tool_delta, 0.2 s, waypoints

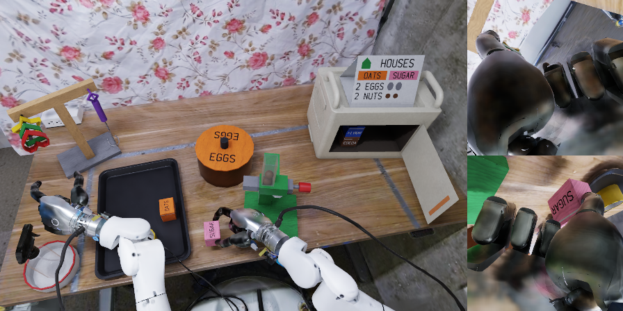R -43 805 337, -75 65 -8, 10 -1 -100, 49, tips -2 -142 241, -3 -207 242, 9 -149 145, 31 -153 139, 49 -153 126. L -469 687 433, -35 27 90, -93 0 -36, 81, tips -42 127 229, -44 223 226, -17 158 128, 3 162 122, 21 171 111. Camera 885, 0 80 61, 100 0 0

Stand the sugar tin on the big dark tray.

R459497552495499495453t500501500i500500500 L500500500500500500502t500500500i500499500
